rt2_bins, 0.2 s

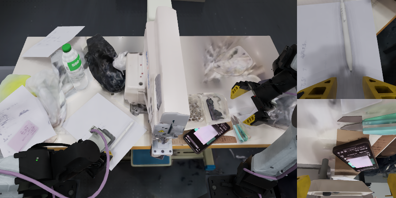R 240 -341 88, -9 51 -86, -98 -17 0, 94. L 119 126 45, 50 -43 -76, -67 -74 -3, 30. Camera -90 0 706, 52 -3 -85, -4 -100 2

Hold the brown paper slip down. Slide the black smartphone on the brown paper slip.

0 128 128 128 128 128 128 0 128 128 129 128 128 129 175
